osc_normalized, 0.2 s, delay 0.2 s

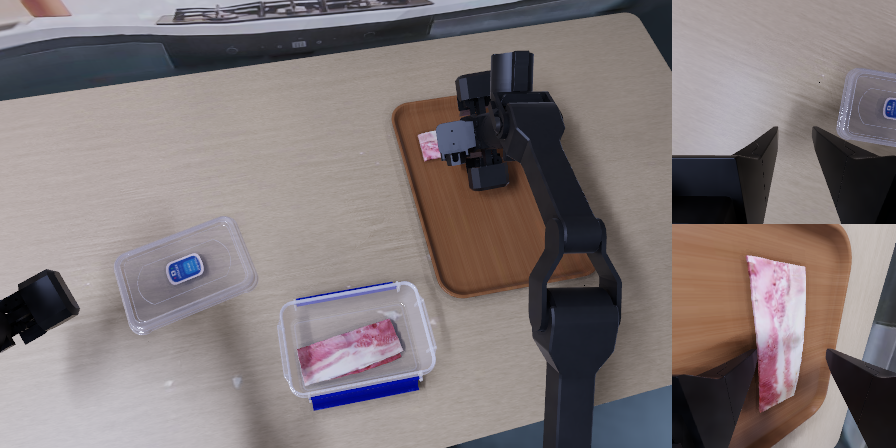R 611 -348 39, 55 -4 -84, 84 -3 55, 65. L 397 359 141, 29 10 -95, 34 -94 1, 30. Camera 153 8 779, 42 -11 -90, -24 -97 1

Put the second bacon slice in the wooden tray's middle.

[-0.082, 0.032, 0.129, -0.010, 0.003, -0.003, -0.53, 0.000, 0.000, 0.000, 0.000, 0.000, 0.000, 0.30]
